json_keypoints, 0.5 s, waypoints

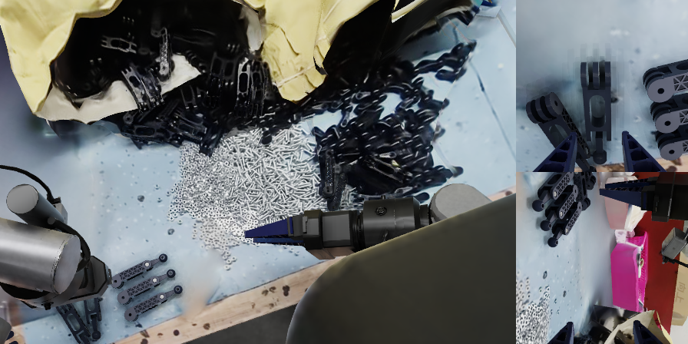R 299 -6 130, 28 91 -30, 9 29 95, 40. L 324 266 57, 0 1 -100, -14 -99 0, 31. Camera 126 56 998, 29 -11 -95, -36 -93 0
{"right": {"points": [265.3, -115.3, 166.1, 296.3, -14.7, 101.2, 301.5, 2.7, 158.0]}, "left": {"points": [324.2, 265.1, 177.5, 320.4, 240.7, 57.4, 327.3, 290.8, 57.6]}}

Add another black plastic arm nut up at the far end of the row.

{"right": {"points": [265.1, -115.2, 165.7, 296.0, -14.8, 100.4, 301.2, 2.8, 157.7]}, "left": {"points": [331.7, 265.4, 150.6, 327.9, 240.5, 30.5, 334.2, 291.7, 30.8]}}
